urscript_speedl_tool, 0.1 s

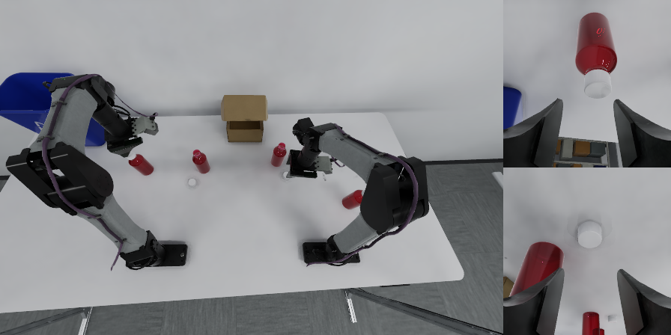R 179 655 314, 0 100 0, -11 0 -99, 59. L -443 560 349, 2 100 0, 35 -1 -94, 56. Camera 728, 3 90 44, 100 -3 0

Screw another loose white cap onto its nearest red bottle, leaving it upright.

speedl(in_tool([-0.003, -0.001, 0.058, 0.00, 0.00, 0.00]), a=5) # right
rq_move(85) # right
speedl(in_tool([0.133, 0.031, -0.031, 0.23, 0.16, 0.00]), a=5) # left
rq_move(91) # left
